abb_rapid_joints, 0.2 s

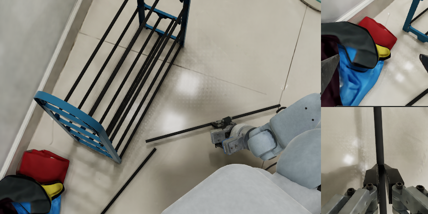R joints -36 28 -78 96 23 -18 33, 261 -301 48, 55 8 -83, 81 -31 51, 9. L joints 116 -61 -48 -113 -24 9 18, 302 333 234, 77 -23 -59, -27 -96 1, 101. Camera 106 47 1455, 22 -16 -96, -59 -81 0
T_ROB_R: MoveAbsJ [-35.5,28.0,-77.8,95.9,23.5,-18.3,33.1], vmax, fine, tool0;
T_ROB_R: g_MoveTo 8.7;
T_ROB_L: MoveAbsJ [116.3,-60.7,-48.5,-113.3,-24.4,9.4,18.4], vmax, fine, tool0;
T_ROB_L: g_MoveTo 101.4;

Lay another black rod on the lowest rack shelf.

T_ROB_R: MoveAbsJ [-33.6,30.3,-79.4,92.2,16.0,-17.6,32.9], vmax, fine, tool0;
T_ROB_R: g_MoveTo 0.0;
